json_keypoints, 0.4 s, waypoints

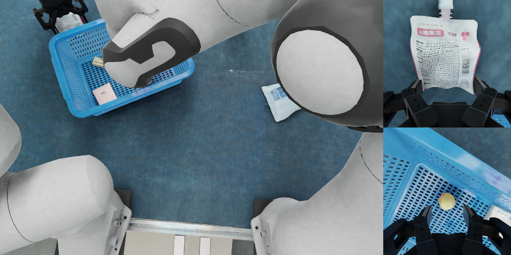R 384 165 79, 0 0 -100, -85 52 0, 49. L 535 411 35, -19 -13 -97, 56 -83 0, 76. Camera 1 2 804, 30 2 -95, 7 -100 0
{"right": {"points": [383.6, 165.0, 199.5, 413.2, 146.9, 79.4, 353.9, 183.1, 79.5]}, "left": {"points": [557.1, 426.4, 151.6, 561.6, 371.2, 34.8, 507.9, 450.6, 34.6]}}

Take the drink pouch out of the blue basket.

{"right": {"points": [384.3, 165.7, 198.4, 414.0, 147.4, 78.4, 354.4, 184.0, 78.4]}, "left": {"points": [560.1, 425.4, 150.5, 553.5, 385.8, 34.0, 522.2, 432.2, 33.4]}}
